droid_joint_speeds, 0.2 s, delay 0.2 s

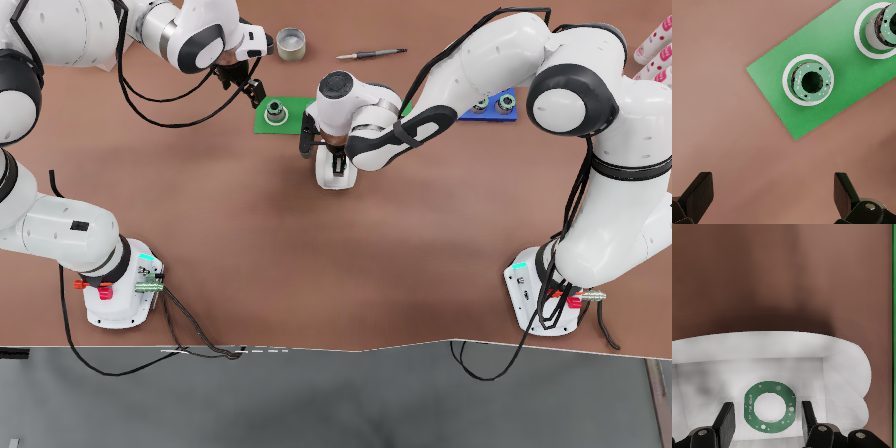R joints 30 36 30 -113 -28 140 -8, 296 -14 19, -2 -2 -100, 100 -5 -1, 53. L joints -11 5 -25 -135 3 139 -2, 417 243 145, 0 0 -100, -56 -83 0, 85. Camera -238 3 1142, 31 -1 -95, 2 -100 1

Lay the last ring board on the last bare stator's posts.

[0.01, -0.01, -0.02, -0.01, 0.03, 0.01, -0.04, 0.37, 0.00, 0.02, 0.00, 0.02, 0.02, 0.00, -0.01, 0.00]
